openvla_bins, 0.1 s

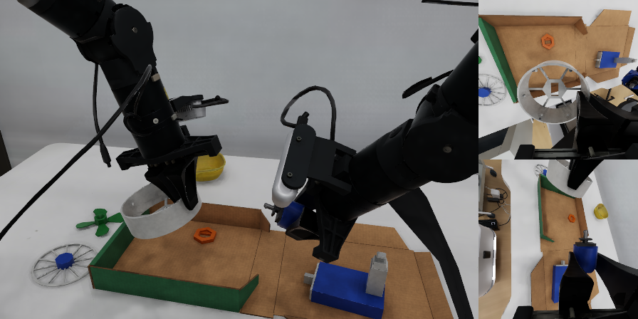R 77 75 495, -43 43 79, 28 -77 57, 34. L -69 52 519, 31 86 41, 90 -13 -42, 7. Camera 435, 0 -89 -45

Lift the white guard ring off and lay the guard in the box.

134 123 134 123 138 114 0 127 135 138 127 118 138 0
